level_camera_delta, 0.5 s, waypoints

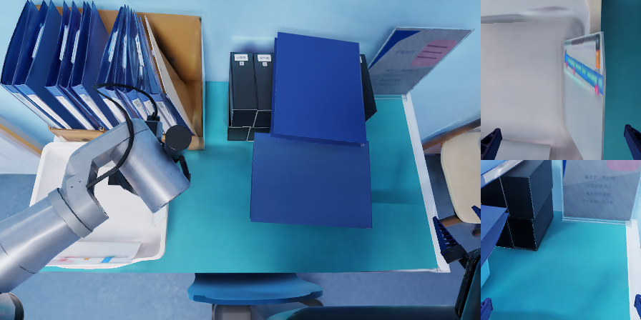R 539 628 107, -24 28 93, 97 1 25, 103. L -149 663 179, -17 96 22, 98 17 3, 93. Camera 844, 7 94 34, 100 -8 0

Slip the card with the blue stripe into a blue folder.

L497525505500500500499
